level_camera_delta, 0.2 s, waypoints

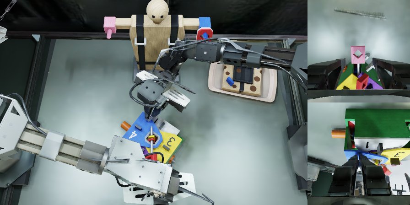R -10 705 260, -39 76 -52, 81 1 -59, 0. L 14 692 70, -1 100 0, -99 -1 -11, 55. Camera 808, 0 92 40, 100 0 0

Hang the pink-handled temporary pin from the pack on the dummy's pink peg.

R501508500500499499500 L496504505500500502501
